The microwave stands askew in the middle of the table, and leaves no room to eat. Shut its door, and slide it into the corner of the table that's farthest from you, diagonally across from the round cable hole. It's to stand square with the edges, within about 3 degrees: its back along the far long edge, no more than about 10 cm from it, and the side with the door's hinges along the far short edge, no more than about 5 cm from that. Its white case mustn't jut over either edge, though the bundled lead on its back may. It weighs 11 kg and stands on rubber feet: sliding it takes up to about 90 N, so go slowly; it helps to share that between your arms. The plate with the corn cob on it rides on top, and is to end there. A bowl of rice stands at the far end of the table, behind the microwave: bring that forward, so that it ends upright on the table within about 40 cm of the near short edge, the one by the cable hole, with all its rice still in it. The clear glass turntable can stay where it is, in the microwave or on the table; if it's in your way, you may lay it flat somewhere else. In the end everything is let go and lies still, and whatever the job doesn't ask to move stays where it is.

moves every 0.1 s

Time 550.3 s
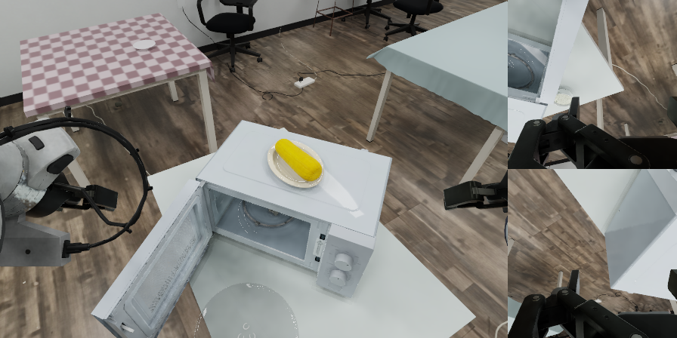C545 R589605333502588547400499506088e568562185 L423607338501588548400500502089e434562188

L500515504497506501460
L499529507494511501460
L499535510493514502460
L499541514492516502460
L499544517492518503461
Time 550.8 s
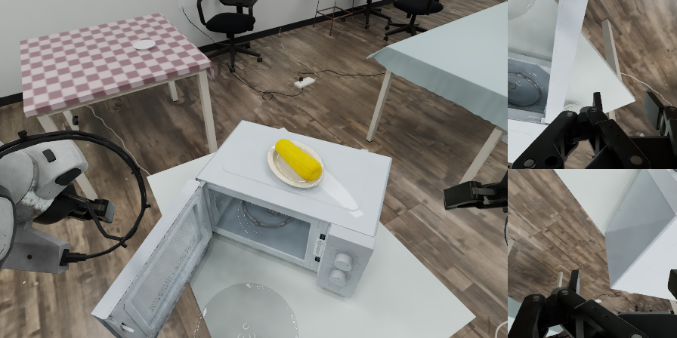C545 R589605333502588547400499506088e568562185 L423617339506591541401500514043e431558193

L499540516493517503471
L498542517492518503481
L497543517492518503500
L497539515493517504500
L498540515492518504500
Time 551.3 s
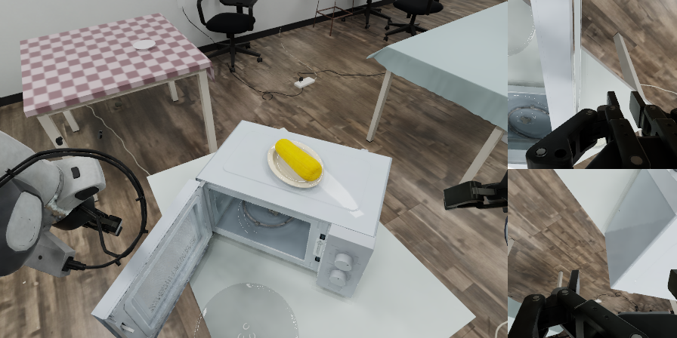C545 R589605333502588547400499506088e568562185 L424633342511595530406501534019e425548206

L500541515491519504500
L499531514493516504500
L508529510495511503500
L516528505498506503500
L516521502500504503500
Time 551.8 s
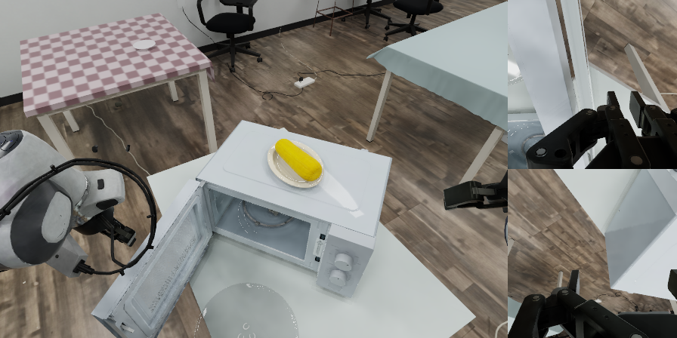C545 R589605333502588547400499506088e568562185 L427646344513597520412502547019e422542219

L525515495
L533510489501500501500
L528505490
L536503486501498500500
L541501483502497500500
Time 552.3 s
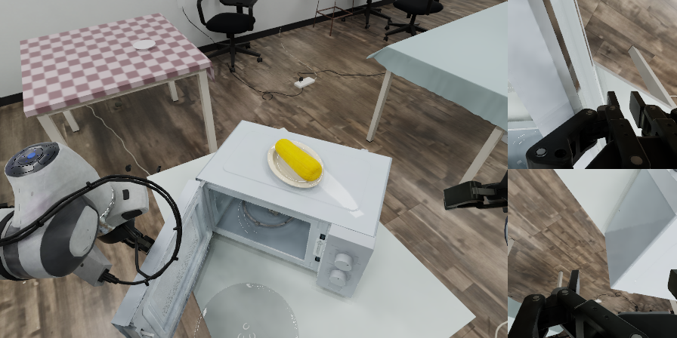C545 R589605333502588547400499506088e568562185 L436651342511598519412500547019e423541220

L536498485503497499500
L541496485503497499500
L544495486503496498500
L536494489503496498500
L541494491503496498500
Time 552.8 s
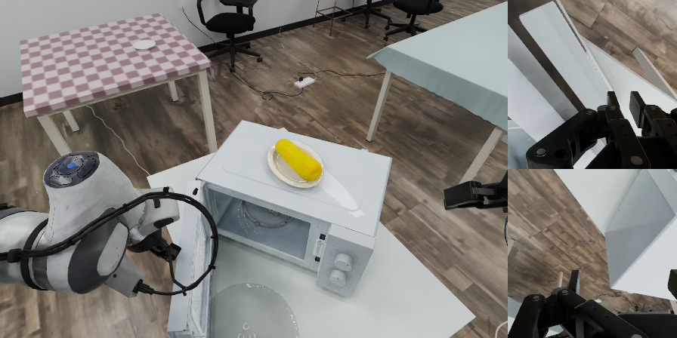C545 R589605333502588547400499506088e568562185 L449651338509598520410499544019e423542217

L544495493503496498500
L536495495503497498500
L541496495502496498500
L544497496502496498500
L536497497502496498500
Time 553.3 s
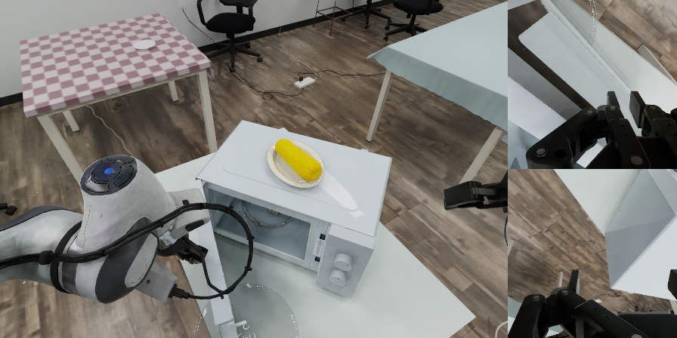C545 R589605333502588547400499506088e568562185 L462650336508597522409499541019e424542217

L540498498504496497500
L544499500506496496500
L538501500505497496500
L543502502506497496500
L546502504508496496500
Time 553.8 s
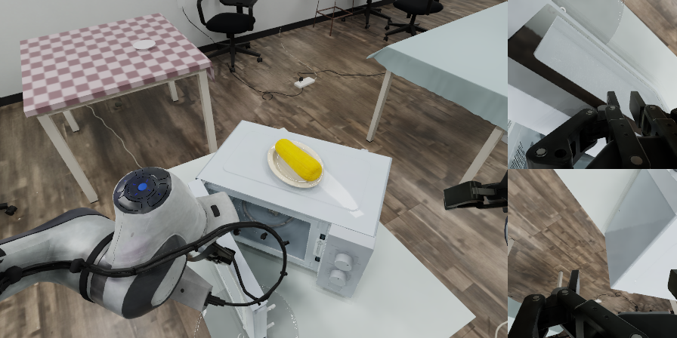C545 R589605333502588547400499506088e568562185 L475649336510595529407499537019e425541219

L541502505507496496500
L545503508507496496500
L546502511508496496500
L543501513507497496500
L543501519507496496500
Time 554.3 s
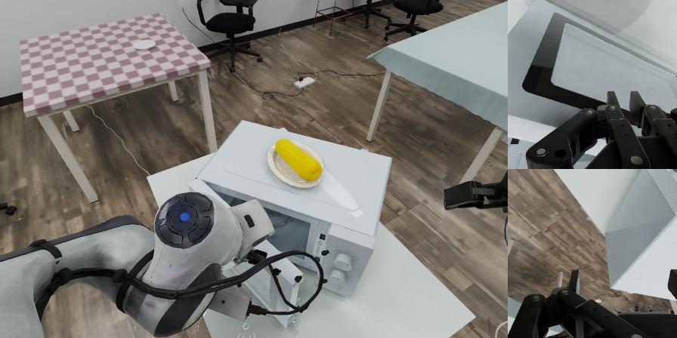C545 R589605333502588547400499506088e568562185 L491650337513591539406499534019e431539223

L542500526508495496500
L533500525507495498500
L530500528506496499500
L526500527504496499500
L521498525503497499500
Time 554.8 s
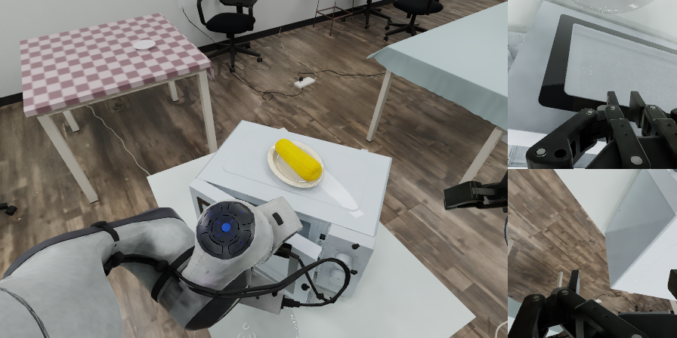C545 R589605333502588547400499506088e568562185 L502650343513588546404499529019e441537230

L518498524502498499500
L515498522
L513499520
L512499519
L511499517
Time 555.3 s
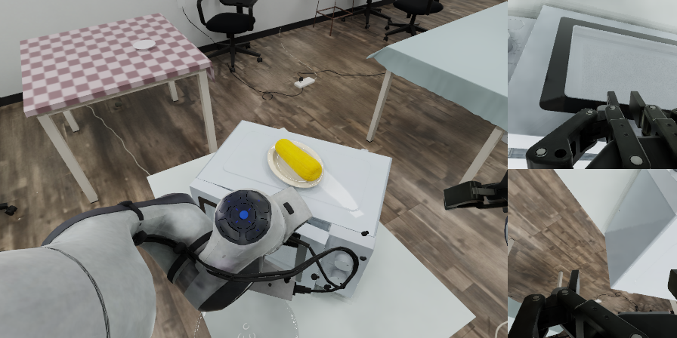C545 R589605333502588547400499506088e568562185 L506650349513587547404499528019e446536236

L509499515
L509499514
L509498514
L509498514
L507498512
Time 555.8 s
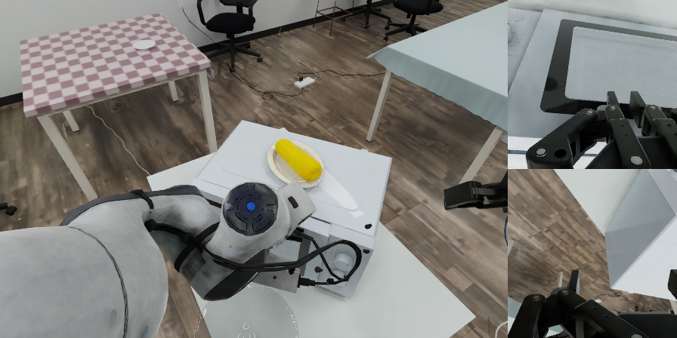C545 R589605333502588547400499506088e568562185 L508650352513587547404500528019e447536240

L506499510
L504499508
L504499506
L504498506
L504497506
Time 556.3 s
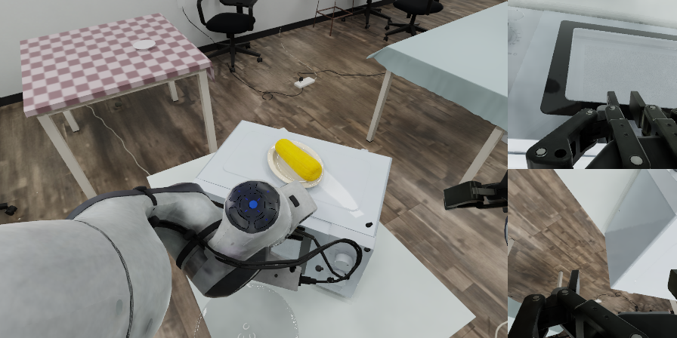C545 R589605333502588547400499506088e568562185 L509650352513587547404499528019e448536241

L503497506
L503497506
L503497506
L503497506
L503496506
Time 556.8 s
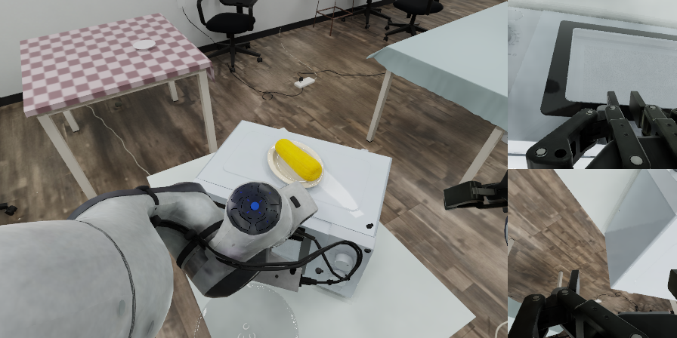C545 R589605333502588547400499506088e568562185 L509651352512587547404499528019e448536241

L503496506
L503496506
L503496506
L503496506
L491495498
L479494489
L472494484
L459495484500499498500
L450496482499499499500
L448496483498498499500
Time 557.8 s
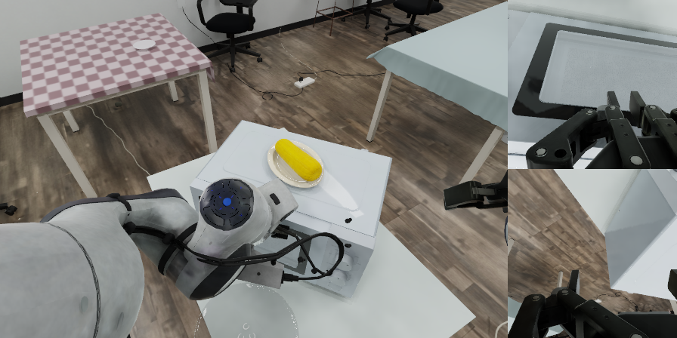C545 R589605333502588547400499506088e568562185 L499650353513588546403501525019e444535239

L448497489497498498500
L450499494496497497500
L451501497495497497500
L464502494495498498500
L466503494494499498500
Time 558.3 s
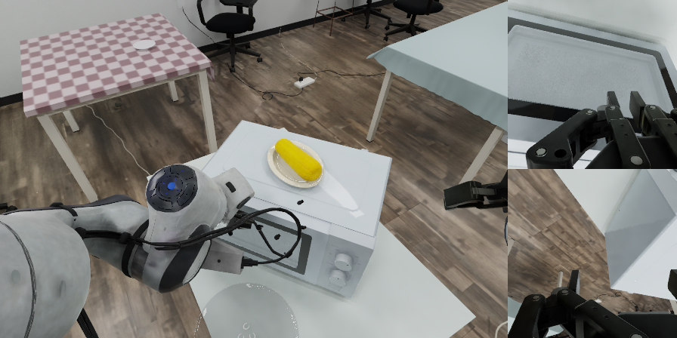C545 R589605333502588547400499506088e568562185 L481650358513588545402504519019e438535239

L467504495493499497500
L463505498492498496500
L473504497494499496500
L473505499493499496500
L474506501493499495500
